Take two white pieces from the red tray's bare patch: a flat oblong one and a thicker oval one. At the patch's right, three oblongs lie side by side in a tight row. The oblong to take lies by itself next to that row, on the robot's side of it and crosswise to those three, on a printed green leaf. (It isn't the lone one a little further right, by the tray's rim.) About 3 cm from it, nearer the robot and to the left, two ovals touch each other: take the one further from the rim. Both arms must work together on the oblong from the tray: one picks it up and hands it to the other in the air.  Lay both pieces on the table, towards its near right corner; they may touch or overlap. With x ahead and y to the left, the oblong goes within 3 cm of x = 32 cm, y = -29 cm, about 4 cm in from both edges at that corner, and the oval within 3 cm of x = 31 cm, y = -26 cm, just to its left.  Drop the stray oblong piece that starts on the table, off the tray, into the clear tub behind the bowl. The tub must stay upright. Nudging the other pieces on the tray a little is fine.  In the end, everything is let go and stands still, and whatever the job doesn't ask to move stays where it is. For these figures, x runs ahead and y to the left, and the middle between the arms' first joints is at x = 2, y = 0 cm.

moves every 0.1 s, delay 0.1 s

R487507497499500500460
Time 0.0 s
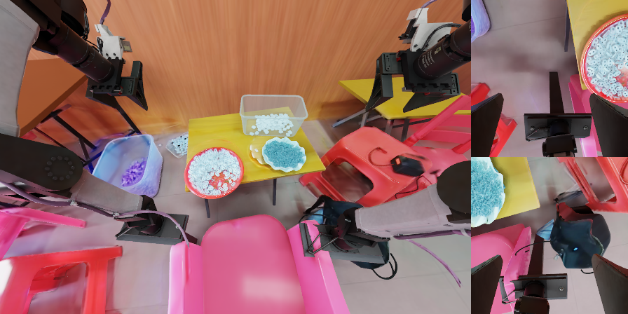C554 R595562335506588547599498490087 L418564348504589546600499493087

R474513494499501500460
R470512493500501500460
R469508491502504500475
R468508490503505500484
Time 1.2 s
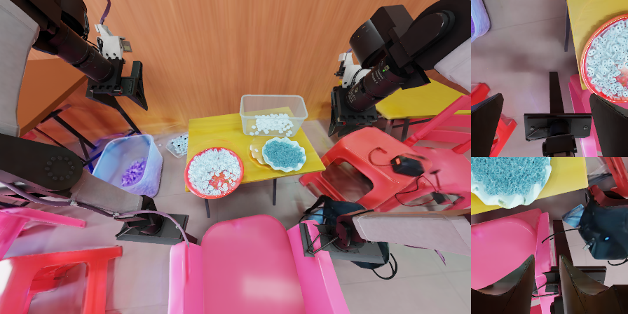C554 R566578328504591540600499493024 L418564348504589546600499493087

R466512493503506501500
R477507496504506501500
R478508496503507501500
R473510496503507500500
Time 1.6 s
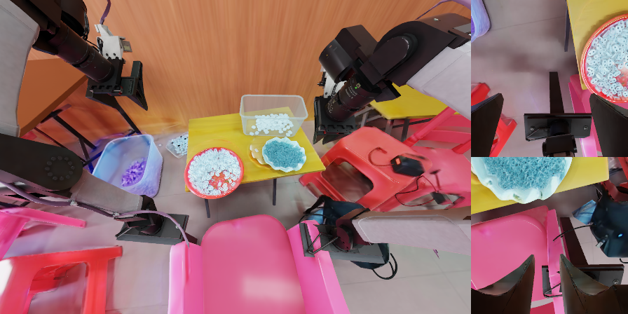C554 R556582325504592539600499492024 L418564348504589546600499493087

R465514495502506501500
R476511499502506500500
R476513499502506500500
R472514497502506500500
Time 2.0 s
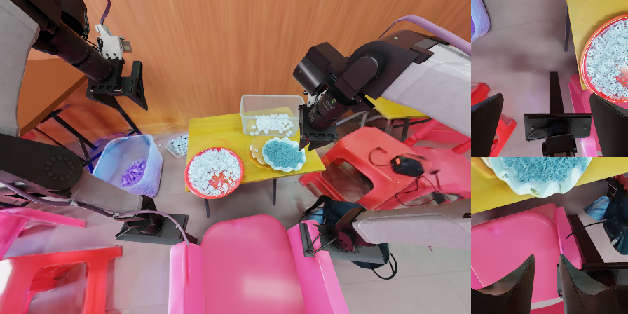C554 R546586322505592539600499490024 L418564348504589546600499493087

R464517495501505500500
R475513498501506500500
R475513499502506501500
R471513498502505501500
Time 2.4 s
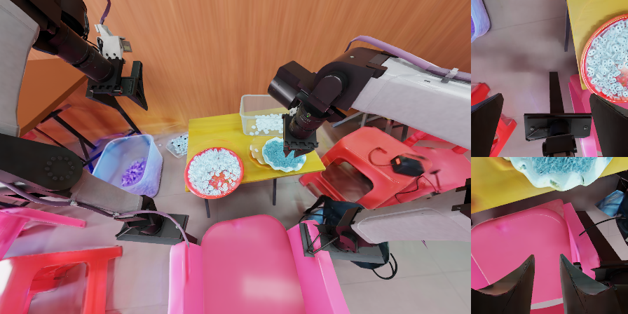C554 R537591320505593537599499489024 L418564348504589546600499493087

R464517495501504500500
R474513497501504500500
R473511499503505501500
R468511499503505502500
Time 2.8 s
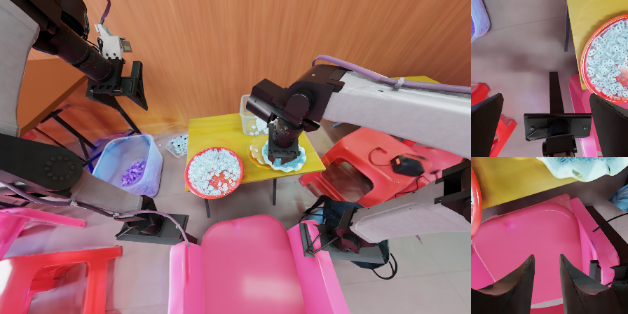C554 R527597317506593535599498488024 L418564348504589546600499493087

R461515497502504501500
R470508500503504502500
R468504501504504504500
R463504501505504504500
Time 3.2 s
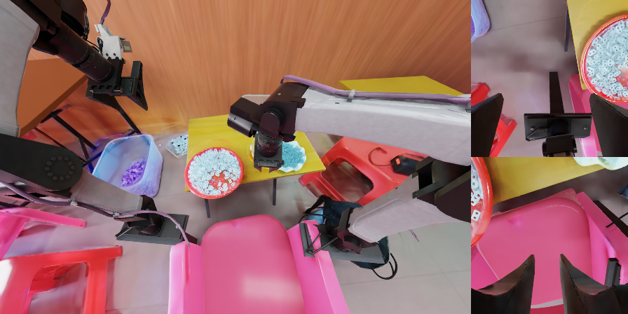C554 R519604314509594533599496486024 L418564348504589546600499493087

R455509499504504504500
R467507500503503503500
R467505501503504504500
R462505500504504504500
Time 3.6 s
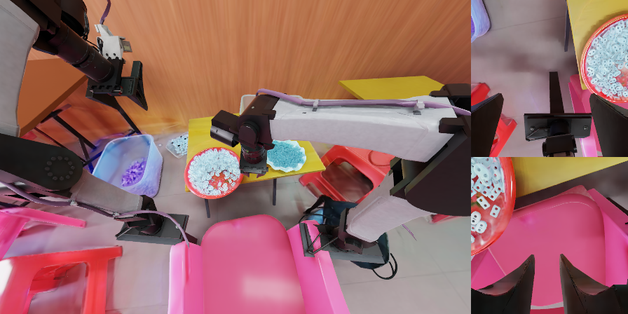C554 R509608313509594532599496485024 L418564348504589546600499493087

R454510497503503504500
R465508499503502503500
R466508501503503504500
R462509501503503504500
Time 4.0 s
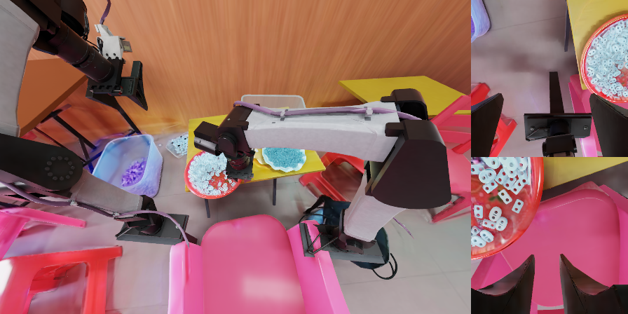C554 R499613311509594532599496484024 L418564348504589546600499493087

R456514499502502504500
R468511499502502503500
R477513504502502504500
R481513508502502505500
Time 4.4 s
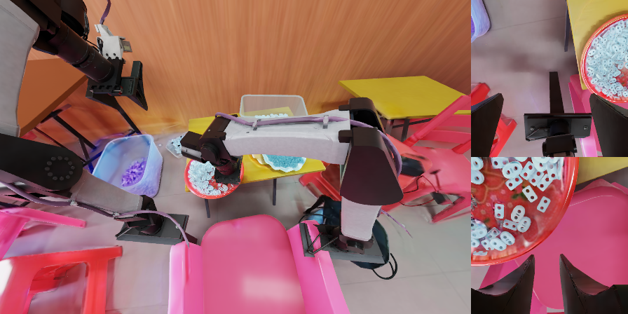C554 R490619310509595531598496483024 L418564348504589546600499493087

R484516509502501503500
R489518508
R493513506
R495511507
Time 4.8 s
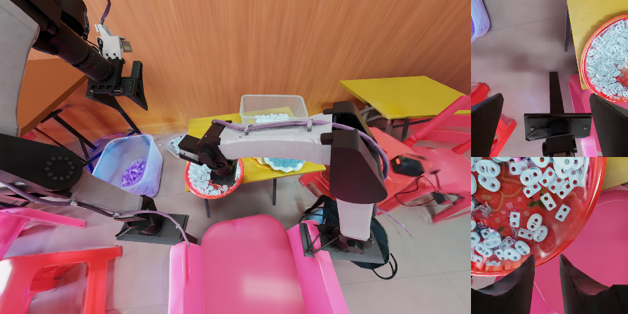C554 R486624312507594532598499482024 L418564348504589546600499493087

R496509507
R498511507
R501513507
R503514507
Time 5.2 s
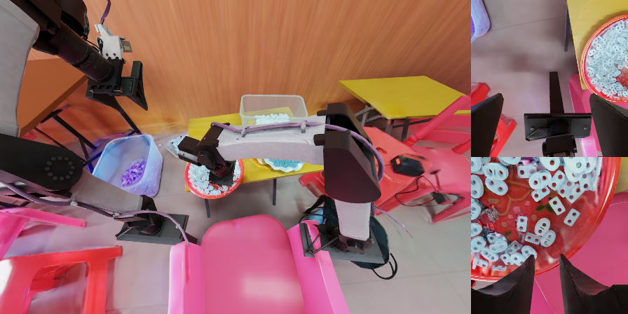C554 R484626313505594533598501482024 L418564348504589546600499493087

R503513508
R502512507
R502509506
R502507504
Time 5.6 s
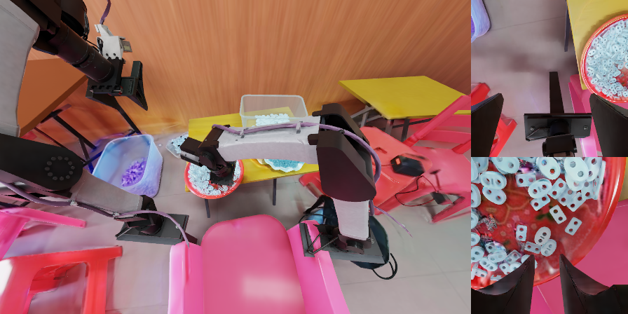C554 R484628314505594533598501482024 L418564348504589546600499493087

R502505504
R502505504
R502505504
R502505504
R501505504
R501505504
R501504503
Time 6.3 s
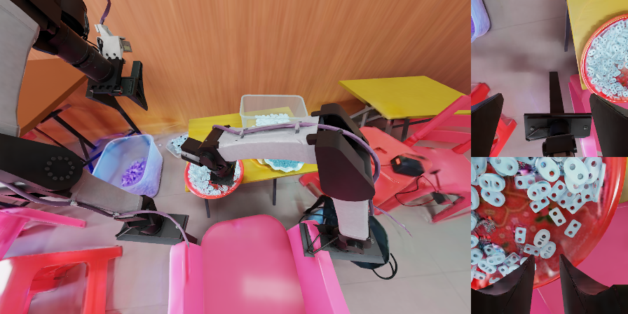C554 R485629314506594533598501482024 L418564348504589546600499493087

R501504502
R501503502
R501503502
R501503502
R501503502
R501503502
R501503502
R501502502
R501501501
hold
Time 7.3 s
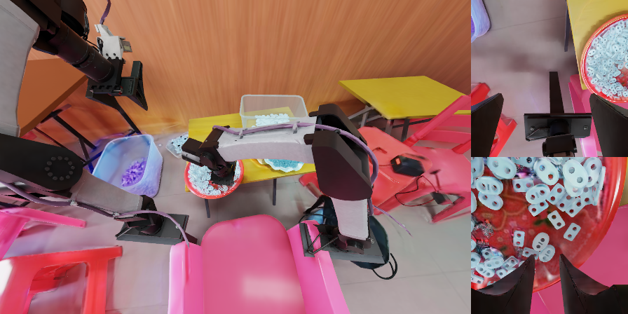C554 R485630315506594533598500482024 L418564348504589546600499493087

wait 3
R493497506501500502500
R488495511502500504500
R486494512502500504500
R485493513502500504500
R486495513502500504500
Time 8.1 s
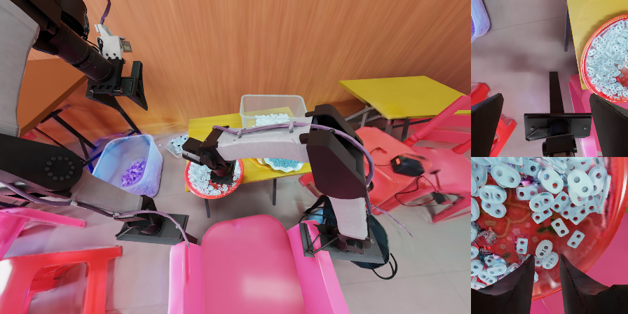C554 R484631316506594533598500482024 L418564348504589546600499493087

R489496510502500503500
R491495507501500503500
R491492505501500503500
R492493504
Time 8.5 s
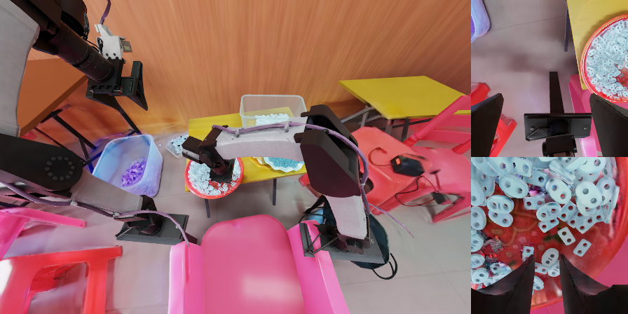C554 R483632318506594533598501481024 L418564348504589546600499493087

R495495502501500502500
R497498501500500501500
R500500499500500500500
R502502498499500499500
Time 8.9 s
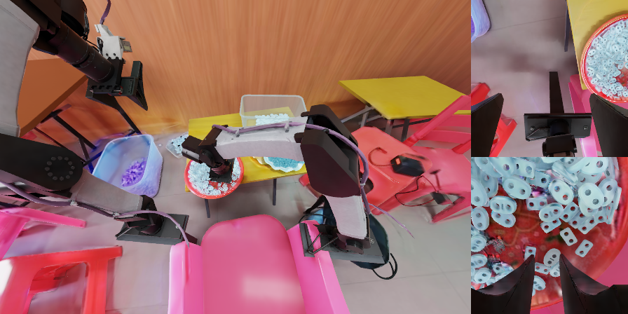C554 R483632318505594533598501481024 L418564348504589546600499493087

R503502498
R502502498
R502501499
hold
hold
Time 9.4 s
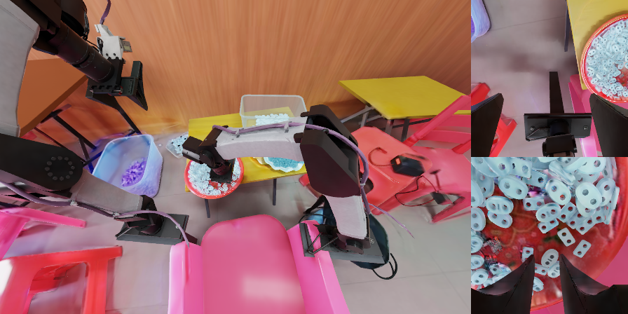C554 R483632318506594533598501481024 L418564348504589546600499493087

R501503499
R501505498499500498500
R501507498
R501507499499500498500
R501506499
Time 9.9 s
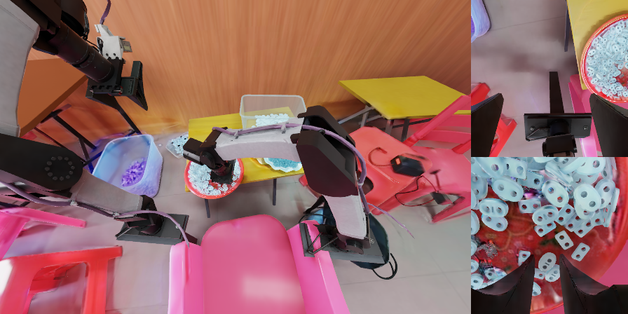C554 R484634318507594532598499481024 L418564348504589546600499493087

R501506499499500498500
R501506498
R501506499
R501506499
R501506499
R501506499499500498476
R501506499499500498476
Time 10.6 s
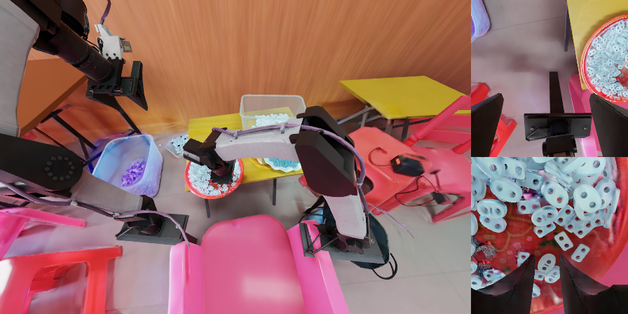C554 R484634318507594532598499481019 L418564348504589546600499493087

R501506499499500498486
R501506499499500498486
R501506499499500498486
R495492502501500502490
R489478504503500506490
R487474505503500507490
R488463505503500507490
R490453504503500507490
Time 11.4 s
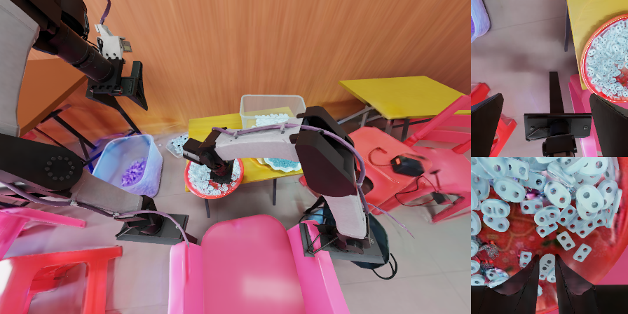C554 R483634318507594533598499481015 L418564348504589546600499493087

R497444505503500507490
R502437506504500508490
R504435508504500509490
R514444509504500508490
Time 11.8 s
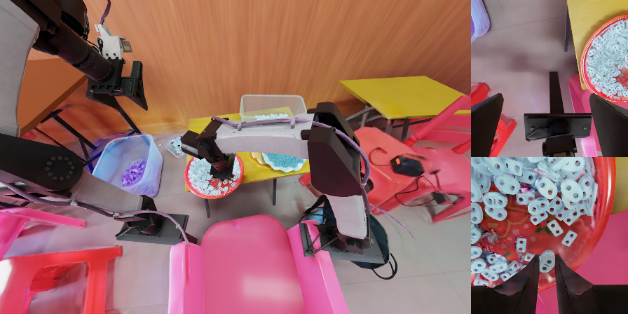C554 R486625318509594532598497481015 L418564348504589546600499493087

R525457509503499506490
R536467507502499503490
R532476503
R531476503502496502490
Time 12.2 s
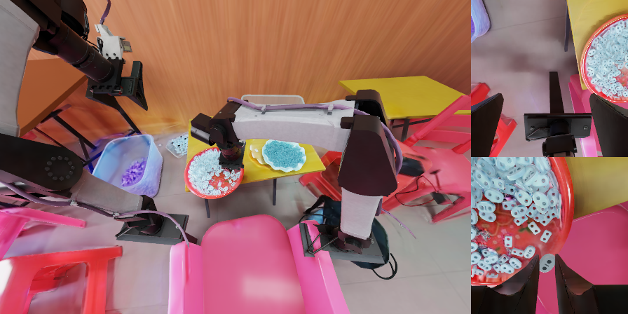C554 R495616322508594533598499480015 L418564348504589546600499493087

R533475504503494504490
R537471508504493505490
R529472507504494505490
R528477505504489505490
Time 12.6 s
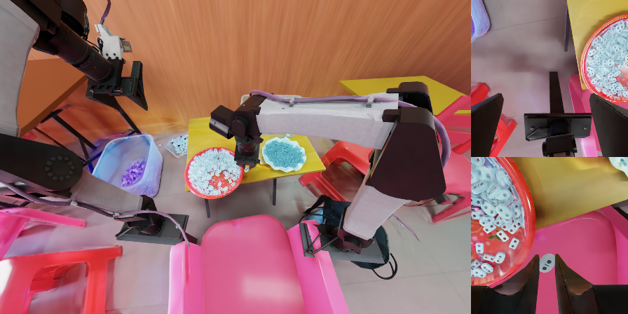C554 R507613324508594534599498483015 L418564348504589546600499493087

R531483504505485505490
R538483504505483504490
R537483503506480504490 L511508495501498500460
R534485503507477504490 L522516489502496500460
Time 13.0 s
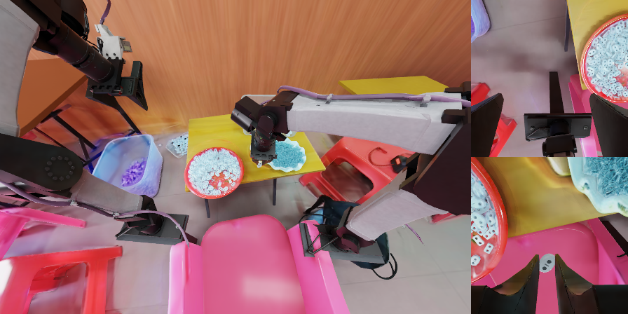C554 R518611327501592538600502493015 L418565348504589546600499493078

R527489500506479503490 L524515486502495500460
R523490499505479502490 L524513483504492500468
R520491499505479503490 L525514485505490500477
R522491500506479503490 L528519483504489500492
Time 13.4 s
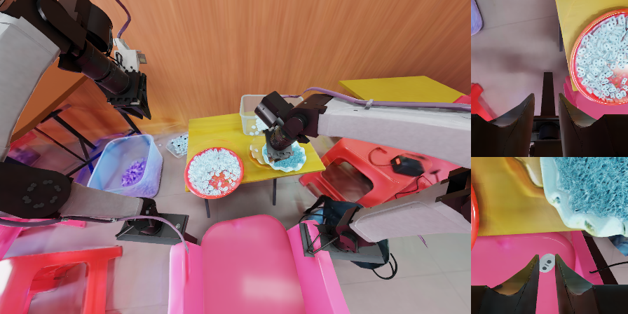C554 R529611329493590542599503511015 L428572344504588547600499493020

R515490498505483503490 L519513488504489500500
R514490498505483503490 L518513488504488500500
R515491500505482504490 L521515488505488501500
R519492501506481504490 L526519485505488500500
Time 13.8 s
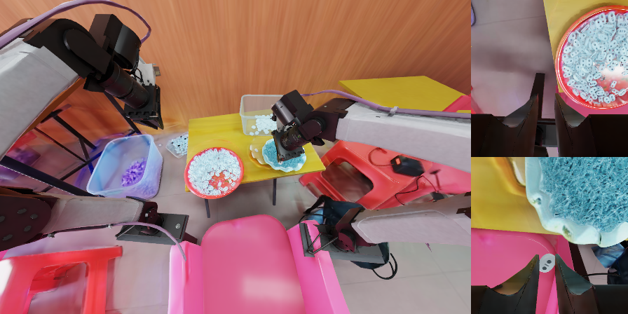C554 R536611330487589544597502525015 L437578339501587549600500498016

R512490500506483504490 L517513490505488500500
R511491499506482504490 L516513491505487500500
R513491500506481505490 L520514491506488500500
R517492500506480505490 L526518488506488500500
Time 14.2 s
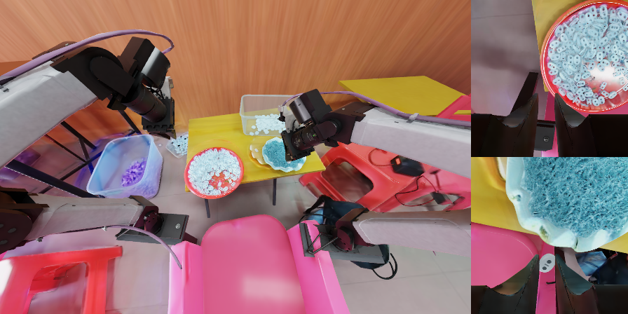C554 R544612331481587545593502537015 L446584334496587550600502504016

R509490499506482504490 L517512492506488499500
R508491499507481504490 L518513493507487499500
R511491500507480505490 L522516493507488499500
R516492501507479505490 L528521490506488500500
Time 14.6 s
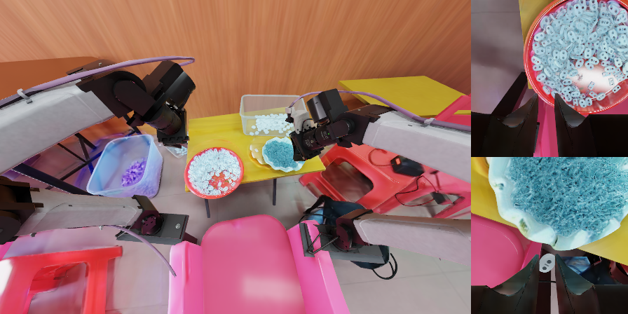C554 R551612332474586543587501549015 L454590330493585552600502510016

R508490500507481504490 L519517495505488500500
R506491501507480504490 L520517495506488499500
R509492502506479505490 L523518493507488499500
R515494504505479505490 L529522490507489499500
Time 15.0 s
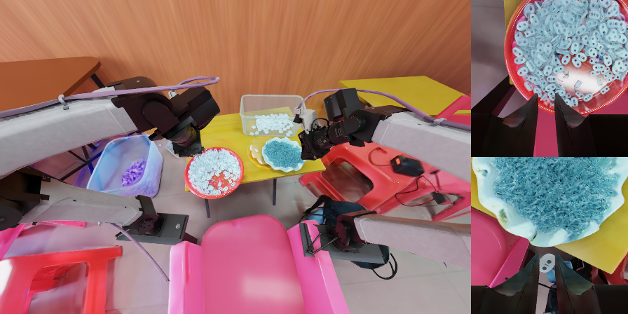C554 R558612334467585542579500561015 L462596325489583554599503516016

R507494504505481504490 L521517495506489499500
R505492509508480506490 L521516496507489499500
R508489513510479507490 L525517495509489499500
R513489515510478508490 L531521492509489500500
